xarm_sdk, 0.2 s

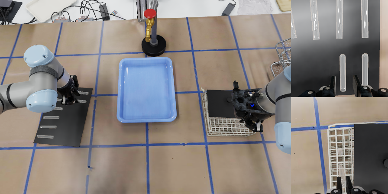R 368 -347 157, 0 0 -100, 100 -6 0, 10. L 523 312 48, 0 0 -100, 99 -15 0, 31. Camera 176 -17 806, 41 2 -91, -2 -100 -3
right.set_servo_cartesian([368.5, -347.1, 156.6, -179.8, 0.3, 86.6])
right.set_gripper_position(100)
left.set_servo_cartesian([523.3, 312.2, 48.0, 179.7, -0.1, 81.6])
left.set_gripper_position(298)

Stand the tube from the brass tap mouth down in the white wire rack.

right.set_servo_cartesian([368.5, -346.9, 146.7, -179.7, 0.3, 86.6])
right.set_gripper_position(0)
left.set_servo_cartesian([522.1, 312.2, 24.6, 179.9, 0.0, 81.6])
left.set_gripper_position(294)
